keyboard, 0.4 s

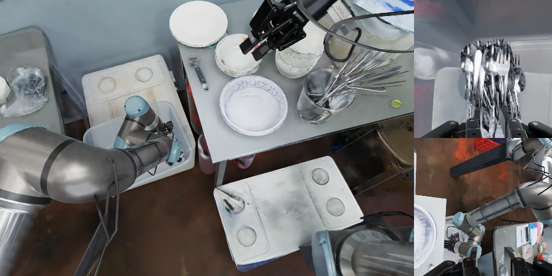R 91 422 371, -67 70 -23, -66 -71 -23, 40. L -192 1078 463, 14 99 6, -91 16 -38, 29. Camera 756, 0 92 39, 100 0 0

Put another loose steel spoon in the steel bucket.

L> d1 f3 s2 x16
